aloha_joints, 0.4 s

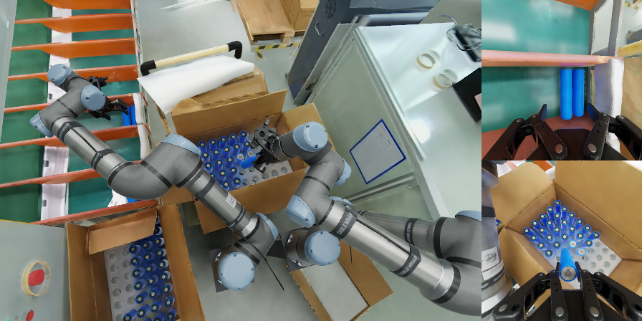R joints -47 -63 -126 -64 92 -6, 356 4 300, 20 24 -95, 76 -65 0, 35. L joints -50 -151 -33 -95 78 41, 751 538 100, 1 -27 -96, 0 -96 27, 88. Camera 96 220 1083, 32 -18 -93, -23 -97 11
[-0.877, -2.644, -0.574, -1.663, 1.356, 0.707, 1.00, -0.823, -1.097, -2.191, -1.110, 1.608, -0.110, 0.40]

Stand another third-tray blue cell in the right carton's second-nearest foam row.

[-0.873, -2.706, -0.571, -1.603, 1.302, 0.709, 1.00, -0.823, -1.097, -2.191, -1.110, 1.608, -0.109, 0.00]
